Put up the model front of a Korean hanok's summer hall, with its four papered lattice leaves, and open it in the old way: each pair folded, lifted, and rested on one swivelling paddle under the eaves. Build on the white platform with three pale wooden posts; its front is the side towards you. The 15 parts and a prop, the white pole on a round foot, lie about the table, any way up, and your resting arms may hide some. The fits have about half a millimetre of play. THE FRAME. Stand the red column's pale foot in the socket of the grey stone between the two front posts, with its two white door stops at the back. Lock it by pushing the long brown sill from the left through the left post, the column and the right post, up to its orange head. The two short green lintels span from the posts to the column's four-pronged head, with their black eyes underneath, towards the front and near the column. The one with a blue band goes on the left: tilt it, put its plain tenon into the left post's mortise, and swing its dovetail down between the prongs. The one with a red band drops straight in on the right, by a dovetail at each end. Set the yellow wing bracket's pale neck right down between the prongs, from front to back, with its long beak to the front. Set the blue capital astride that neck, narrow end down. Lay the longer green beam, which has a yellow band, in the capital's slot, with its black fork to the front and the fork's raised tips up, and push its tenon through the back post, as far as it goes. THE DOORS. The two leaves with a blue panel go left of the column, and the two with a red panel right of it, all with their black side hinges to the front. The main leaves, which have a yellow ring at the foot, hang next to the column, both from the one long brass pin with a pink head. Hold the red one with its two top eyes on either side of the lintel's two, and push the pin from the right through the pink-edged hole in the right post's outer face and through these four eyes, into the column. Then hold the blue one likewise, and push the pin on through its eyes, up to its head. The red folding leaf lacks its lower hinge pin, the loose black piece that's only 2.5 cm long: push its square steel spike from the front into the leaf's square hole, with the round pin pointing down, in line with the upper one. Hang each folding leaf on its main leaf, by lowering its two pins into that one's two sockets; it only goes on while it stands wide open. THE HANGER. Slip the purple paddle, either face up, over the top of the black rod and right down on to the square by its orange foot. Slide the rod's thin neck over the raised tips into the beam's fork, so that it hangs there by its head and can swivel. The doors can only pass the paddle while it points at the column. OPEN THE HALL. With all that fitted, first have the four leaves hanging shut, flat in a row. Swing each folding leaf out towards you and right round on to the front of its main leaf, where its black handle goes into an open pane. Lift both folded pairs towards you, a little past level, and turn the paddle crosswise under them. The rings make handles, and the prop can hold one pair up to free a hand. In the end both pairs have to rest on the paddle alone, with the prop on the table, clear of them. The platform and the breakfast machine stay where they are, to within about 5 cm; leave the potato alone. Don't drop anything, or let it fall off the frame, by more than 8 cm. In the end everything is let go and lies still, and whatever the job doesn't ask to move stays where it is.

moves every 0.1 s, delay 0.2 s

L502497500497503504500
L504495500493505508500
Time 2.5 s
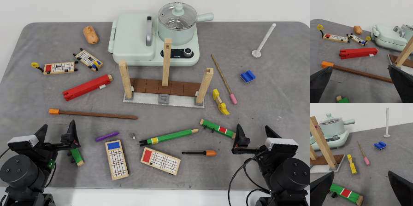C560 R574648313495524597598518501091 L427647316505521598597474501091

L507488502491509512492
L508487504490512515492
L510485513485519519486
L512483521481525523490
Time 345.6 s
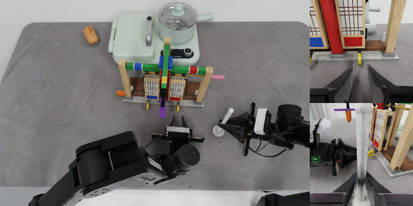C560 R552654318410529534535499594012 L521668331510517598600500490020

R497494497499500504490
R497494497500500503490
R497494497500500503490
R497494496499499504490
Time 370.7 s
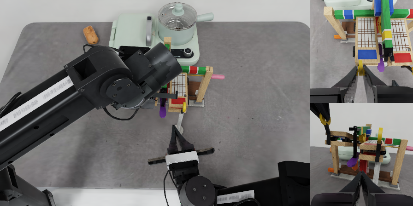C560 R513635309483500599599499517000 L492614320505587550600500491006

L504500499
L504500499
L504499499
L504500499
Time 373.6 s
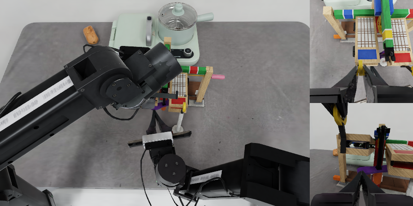C560 R498635321483500598598499517000 L492614320505587549600499490005

R498500502 L503499500
L503499499
L502500499
L502500499
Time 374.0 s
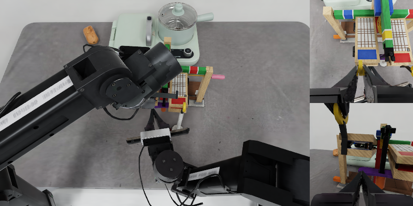C560 R498636322482500598598499518000 L492614320506587549600499490005

L502500499
L502500499
L502500499
L502500499
L502500499
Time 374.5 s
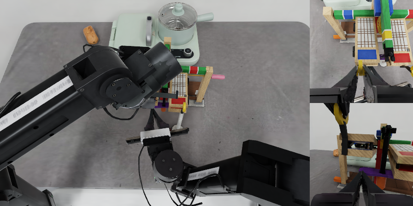C560 R498635322482500598598500518000 L492613320506587549600499490005

L502500499
L502500499
hold
R502500489
R504500479
R506498471500497497514
R507494470500493494506
R509494477499484487506
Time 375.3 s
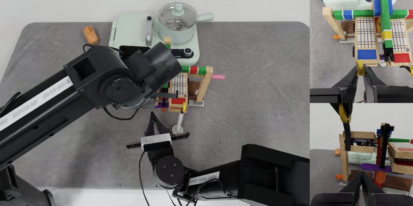C560 R498636318481500598598500519001 L492613320506587549600499490005

R512496483498476481500
R517507490497469479510
R522518493495466478509
R528532491491464481513
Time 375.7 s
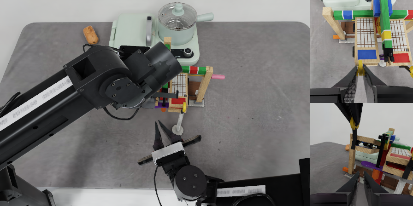C560 R503633309456507589588485545010 L492613320506587550600498490005

R532540485487462484509
R534542488483461493514
R535537493481460502510
R526527506486469508505
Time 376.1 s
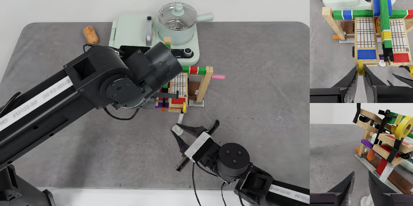C560 R518645309427530562559482579027 L493613320506587549599498490005

R517516518494479511500
R510507523502489509500
R507506520505494506500
R502502509504496503500
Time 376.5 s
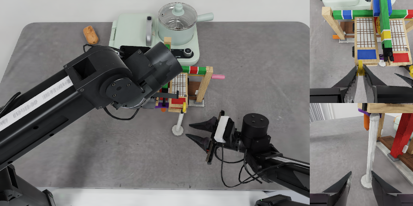C560 R527656315411530535537503593032 L493613320506587549599498490005

R500498503504498501500
R499496500503498500500
R500498500
R500498499
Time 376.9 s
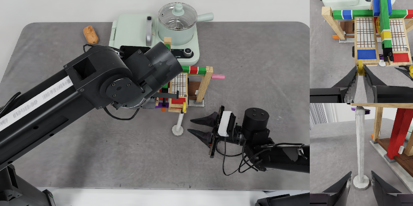C560 R528657318409527533535502594032 L493613320506587549599498490005

R500498499
R500498499
R500498499
R500498499
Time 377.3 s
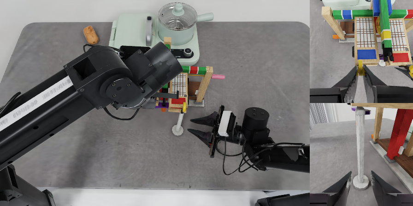C560 R528657318409527532534502594032 L493613320506587549599498490005

hold
hold
hold
hold
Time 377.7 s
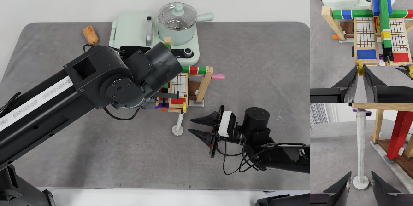C560 R528656318409526532534501594032 L493613320507587549599498490005

R490502502500500498500 L501505498502500500495
R481504505499500496500 L502509496505500500495
R477506509499501496500 L502510496507499499495
R478508510499503498500 L502508497509498498495
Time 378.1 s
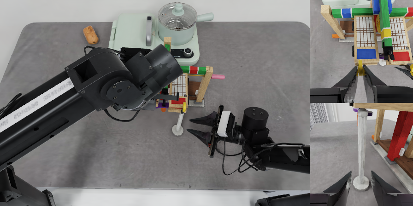C560 R524657317409528531532499595032 L493616318506586550599500489005

R483506509 L501509497509499498495
R487503509 L501509498508499498495
R493501507500502500469 L501504500506499498495
R498500505500501500469 L501500501503499498495
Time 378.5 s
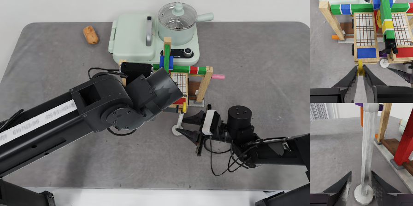C560 R518659319410530531533500595032 L493620317506582557599500489005

R500499503500501500482 L501497502
R500500502500501500489 L501498502
R499500502500501500489 L501498501
R500500502500501500489 L501498501
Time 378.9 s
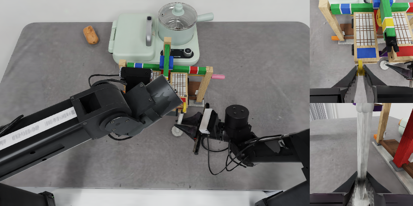C560 R517659321410530532533499594012 L493621316507581559599499489005

L501498502
L501498502
L501498502
L501498501
L501498501
L501498501
L501499501
L500499501
L500499501
L501499501
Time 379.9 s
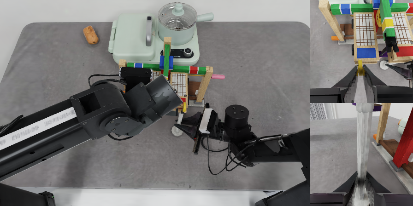C560 R517659321410530532534499594012 L493620316507580559599499489005

L501499501
L500499501
L500499501
R504500498 L500500501502499499495
R509500497 L500502500503499499495
R513500496 L500503500504499499495
R512500493 L500503500504499499495
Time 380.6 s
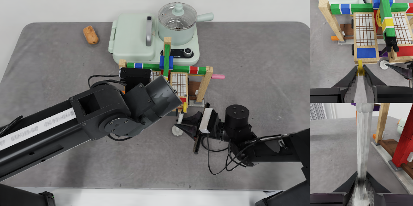C560 R518659321411530534535499594012 L493621316507580560599499489005

R512499491 L500502500503499499495
R513499491 L500502500503499499495
R517498489500497502490
R520497488501497504490
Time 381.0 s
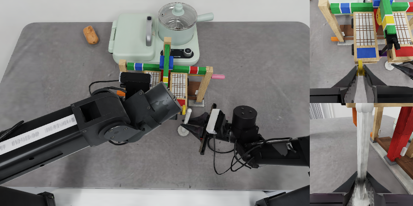C560 R524659321411531535537499593012 L493622316508578562599499489005

R521497487501497504490
R519497487501496504490
R513500489501496503490
R508504490500496502490
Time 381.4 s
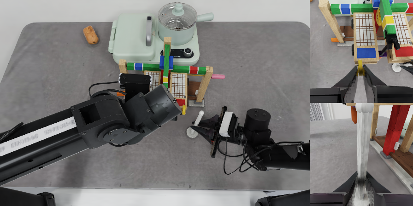C560 R532659318411527536537500593012 L493622316508577563599499489005

R502503492500497501490
R500502493
R499502494
R499502495
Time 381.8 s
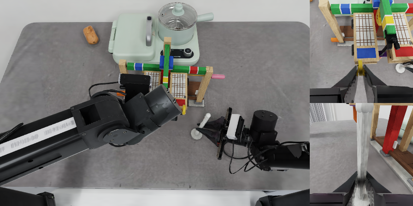C560 R534659317410526534535499594012 L493622316508577563599498490005

R499502495
R499502495
R499502495
R499502495
R499502495
R500502495
R500502496
R500502497
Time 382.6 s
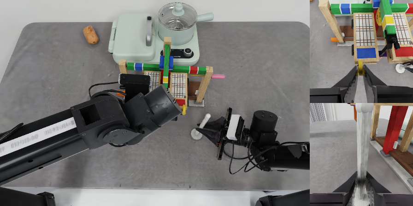C560 R534659317410526534535499594012 L493622316508577563599498490005

R500502497
R500502498
R500502498
R500502498
R500502498
R500502498
R500502498
R500501498
R500501498
R500502499
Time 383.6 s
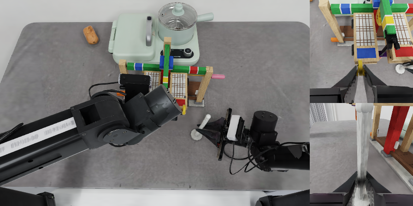C560 R534659316409526533534499594012 L493622316508577563599498490005

hold
hold
hold
hold
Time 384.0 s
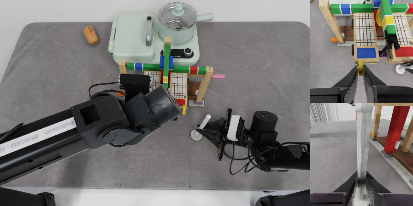C560 R534659316409525533534499594012 L493622316508577563599498490005

R500501499500500500529 L500500501500500500519
R500501499500500500529 L500500501500500500519
R500500501500500500522 L499500500500500501514
R500496504503500500505 L493501500501499504500
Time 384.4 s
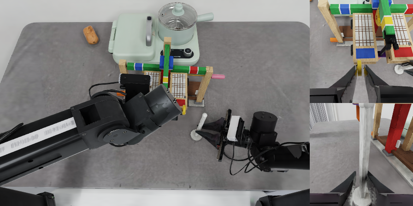C560 R534660315409526532534502594035 L495622316511577563599495489022

R500495504503500500500 L492501500501499504500
R500495504503500500500 L492501500501499504500
R500495504504500500500 L492501500500499504500
R508492502504500500500 L492494495500499504500
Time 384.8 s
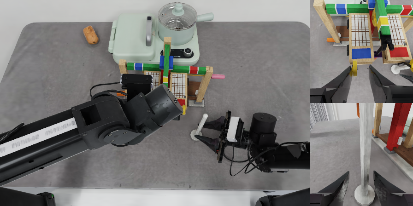C560 R534661315409527532534503594040 L495622316511577563599495489024

R516490499504500500500 L491488489500499504500
R520488495504499500500 L490483484500499504500
R520488493504498501500 L490481482500499504500
R519489494503498501500 L489482483500499503500
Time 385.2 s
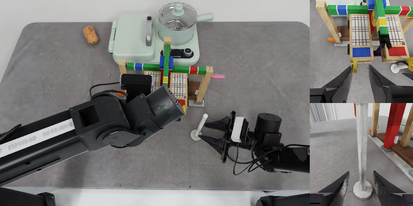C560 R539659314410527534536503593040 L495619313511577563599495489024

R517490494503498501500 L484485487500498505500
R509492496504498500500 L484491494501498506500
R502493499505498500500 L485496499501498506500
R500493503505498500500 L486499501502498507500
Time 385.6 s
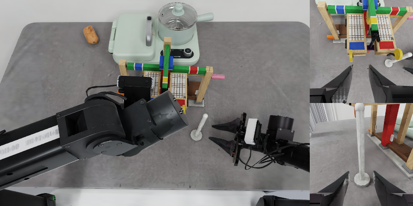C560 R545658311410527533535505593040 L496613307513577562599493488024

R501493504505499501500 L486499502502498506500
R500494504504499501500 L486499502502498506500
R500494503504499501500 L486499502502498506500
R500494503504499500500 L486499502502498506500
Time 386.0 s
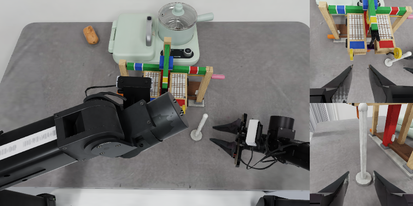C560 R545658311409527533535503594040 L496613307513577562599493488024

R500494503504499500500 L486499502502498506500
R500494503504500500500 L486499502502498506500
R500494504504500500500 L486499502502498506500
R501494504504500500500 L490499502501498504500
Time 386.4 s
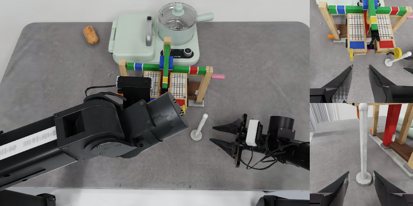C560 R545658311409527532535503594040 L495613307512577563599495488024

R501495504503499500500 L494500501
R501495503503499501500 L497499501
R501495504504500500500 L498499501
R500494504504500500500 L498499501
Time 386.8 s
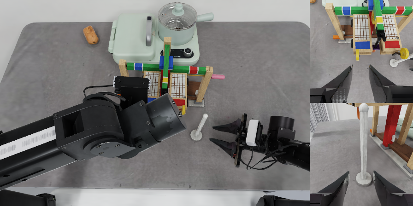C560 R545658311409527532534504594040 L493613307509577563599497489024

R500494504504500500500 L498500501
R500495504504499500500 L498500501
R501495503504499500500 L498500501
R501495503503499500500 L498500501
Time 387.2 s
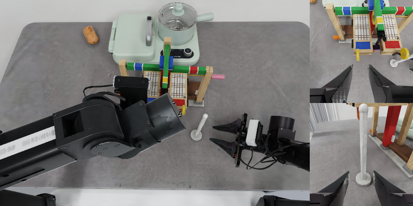C560 R545657311409527533535503594040 L493613307509577563599497490024

R501494504504500501500
R501494505504500501500
R501494504504500501500
R500494503503499501500
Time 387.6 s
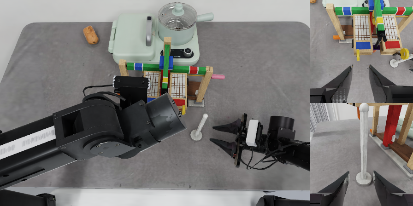C560 R545658311409527532534503594040 L493613307508577563599497490024

R500494503503499501500
R500494504503499501500
R500494504504499500500
R500493504504499500500
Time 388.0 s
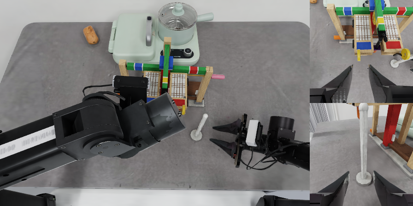C560 R545658311409527532535504594040 L492613308508577563599498490024

R500494504504500500500
R501494504505500500500
R501494504504500500500
R501495504504499500500
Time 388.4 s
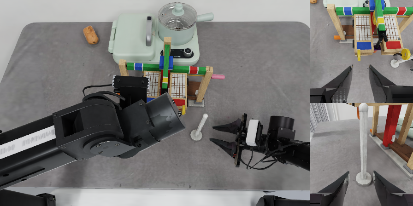C560 R545658311409527533535503594040 L492613308508577563599498490024

R500495503504499500500
R501494504504500500500
R501494504504500500500
R501495504504500501500
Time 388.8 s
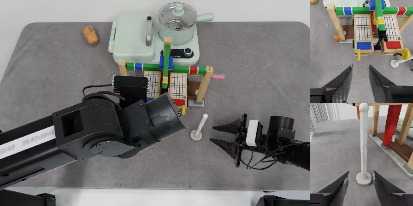C560 R545658311409527532534503594040 L492613308508577563599498490024

R500495504503500501500
R500495504503499501500
R500494503503499500500
R500494503504499500500
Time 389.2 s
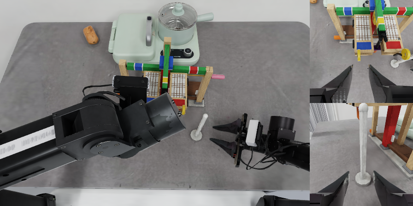C560 R545658311409527533535503594040 L492613308508577563599498490024

R500494504504499500500
R501494504504499500500
R501494504504500500500
R501494504504500500500
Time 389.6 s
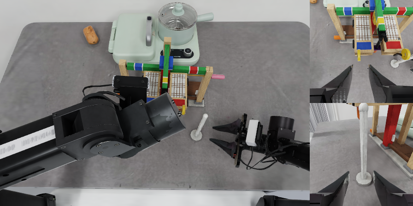C560 R545658311409527532534504594040 L492613308508577563599498490024

R501494504504500500500
R501495504503500500500
R501495504503500501500
R501495504503500501500
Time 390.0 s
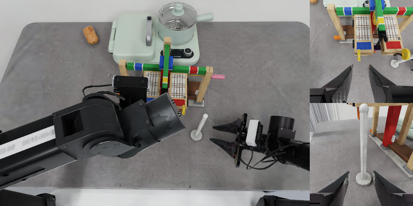C560 R545657311409527533534503594040 L492613308508577563599498490024

R500495503504499500500
R500495503504499500500
R500495503503499501500
R500495504503500501500
R500494504504500500500
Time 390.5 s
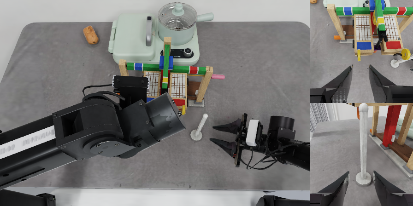C560 R545658311409527532535503594040 L492613308508577563599498490024

R500494503504499500500
R501494503504499500500
R501495503504499500500
R501494504504500500500
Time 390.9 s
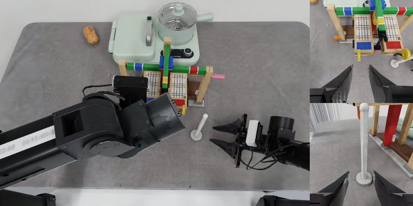C560 R545658311409527532534503594040 L492613308508577563599498490024

done
